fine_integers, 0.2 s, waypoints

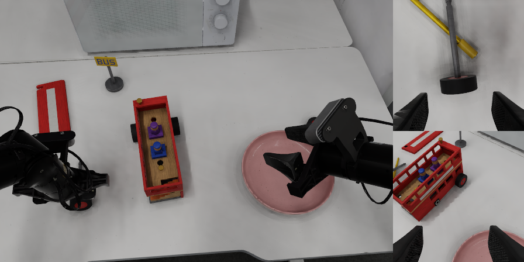R 255 -216 226, 55 60 -57, 71 -70 -6, 61. L 256 176 80, 14 5 -99, 6 -100 -4, 59. Camera 0 -54 693, 53 -4 -85, -7 -100 0
25485,-21631,22599,-23036,-9135,-11594,6112,25554,17553,8024,-30869,-898,-2158,5857

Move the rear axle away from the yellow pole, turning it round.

25553,-21646,22816,-23005,-9020,-11858,6046,25695,17807,7621,-30744,-2829,-3883,6006
